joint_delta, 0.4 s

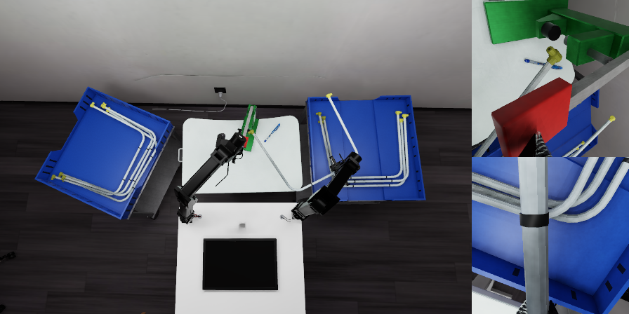R joints -44 95 67 -58 -1 20, 215 -519 150, 3 -5 -100, -91 -42 -1, 13. L joints -45 103 112 -61 -7 -113, 355 -12 327, 43 -32 -84, 83 -24 51, 0. Camera 6 3 1712, 20 1 -98, -3 -100 -2

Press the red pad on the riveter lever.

R500500500500500500487 L498505511502499511500
